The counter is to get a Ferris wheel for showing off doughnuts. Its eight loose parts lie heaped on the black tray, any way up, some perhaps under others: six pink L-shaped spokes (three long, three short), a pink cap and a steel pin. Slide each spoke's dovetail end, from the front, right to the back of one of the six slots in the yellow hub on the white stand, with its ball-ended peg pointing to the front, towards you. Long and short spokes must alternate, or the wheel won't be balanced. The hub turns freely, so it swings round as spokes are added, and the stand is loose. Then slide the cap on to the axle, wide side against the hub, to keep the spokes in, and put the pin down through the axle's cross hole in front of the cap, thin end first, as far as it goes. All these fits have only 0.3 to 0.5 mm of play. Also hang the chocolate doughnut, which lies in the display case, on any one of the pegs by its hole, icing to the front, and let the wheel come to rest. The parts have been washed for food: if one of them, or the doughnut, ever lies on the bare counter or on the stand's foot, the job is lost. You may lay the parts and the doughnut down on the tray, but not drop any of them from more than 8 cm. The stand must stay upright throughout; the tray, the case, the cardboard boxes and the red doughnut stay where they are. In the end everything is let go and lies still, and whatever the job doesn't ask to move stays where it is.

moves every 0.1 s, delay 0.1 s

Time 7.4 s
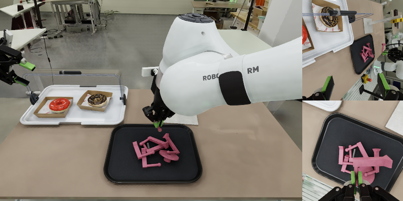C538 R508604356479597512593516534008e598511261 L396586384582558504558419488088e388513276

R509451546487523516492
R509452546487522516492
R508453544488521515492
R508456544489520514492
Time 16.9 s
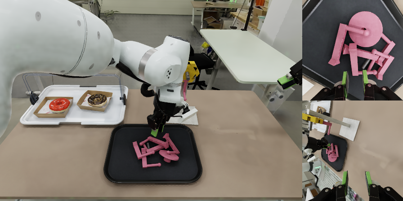C538 R616586378432573509572564528039e614511266 L507635363485597483436477427032e440529291

L497525498
L498520497
L499511498
L498507499
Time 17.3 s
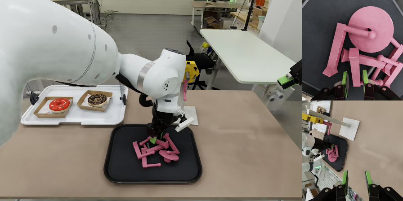C538 R616586378432573509572564528039e614511266 L506644362486597482436477427032e441530292

L499503500
hold
L501500499500501500468
L501500500500501500468
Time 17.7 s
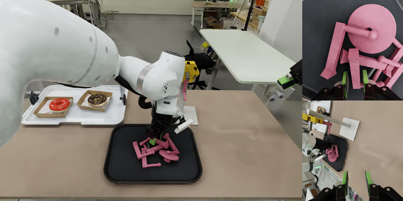C538 R616586378432573509572564528039e614511266 L506644362486597482436477427031e441530292

L500500500500500500471
L499500501500500500481
L500500500500500500484
L500500500500500500484
